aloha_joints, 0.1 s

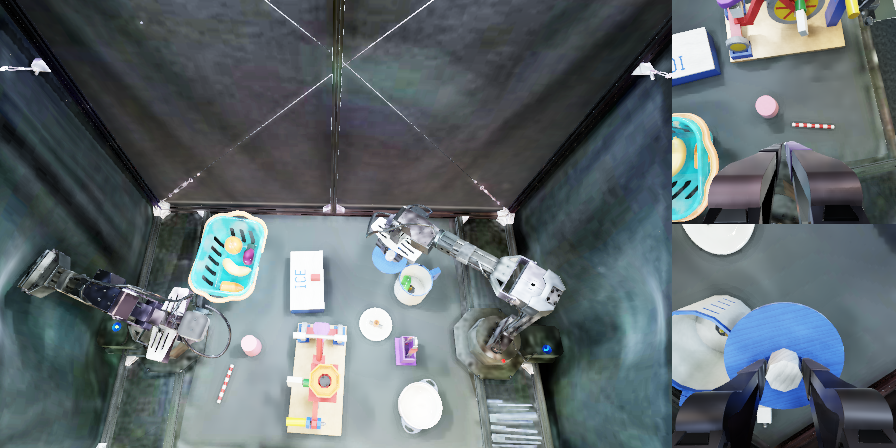R joints -37 4 7 1 80 96, 217 -168 160, -1 -2 -100, 68 73 -2, 28. L joints -21 -47 23 3 90 -10, -50 300 307, -8 -40 -91, -98 19 0, 0. Camera -229 5 1247, 44 -1 -90, 2 -100 2
[-0.359, -0.815, 0.403, 0.060, 1.570, -0.178, 0.00, -0.642, 0.073, 0.118, 0.009, 1.390, 1.683, 0.45]

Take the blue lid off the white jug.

[-0.355, -0.799, 0.399, 0.057, 1.574, -0.174, 0.00, -0.632, 0.170, 0.010, 0.006, 1.375, 1.670, 0.00]
